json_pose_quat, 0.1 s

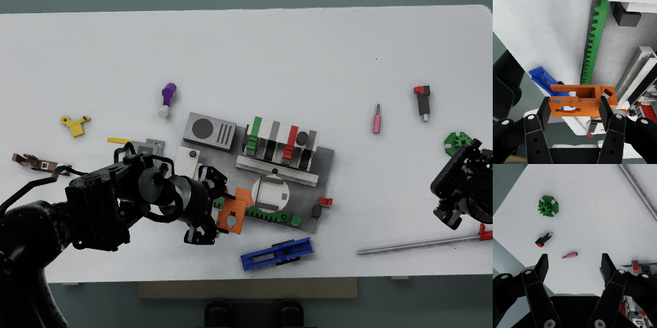R 371 -343 203, 36 -1 -93, -75 60 -29, 72. L 326 63 119, -9 -50 -86, 98 -21 2, 62. Camera 186 27 1243, 21 0 -98, -1 -100 0
{"right": {"position": [0.371, -0.343, 0.203], "rotation": [0.161, -0.441, 0.879, -0.084], "gripper": 0.072}, "left": {"position": [0.326, 0.063, 0.119], "rotation": [0.172, 0.752, 0.605, -0.197], "gripper": 0.062}}

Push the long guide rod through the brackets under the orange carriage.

{"right": {"gripper": 0.073}, "left": {"position": [0.323, 0.044, 0.087], "rotation": [0.161, 0.766, 0.589, -0.201], "gripper": 0.021}}
